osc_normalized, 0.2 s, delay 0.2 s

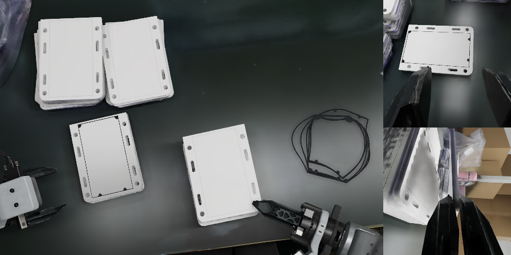R 150 -102 98, 44 89 -14, 6 12 99, 5. L 194 218 116, 24 -70 -67, -96 -26 -7, 50. Camera 159 5 869, 16 -1 -99, -6 -100 0

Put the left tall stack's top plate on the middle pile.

[0.000, -0.001, 0.000, -0.004, 0.001, -0.010, 1.00, 0.005, 0.003, 0.002, 0.006, -0.002, 0.000, -0.26]
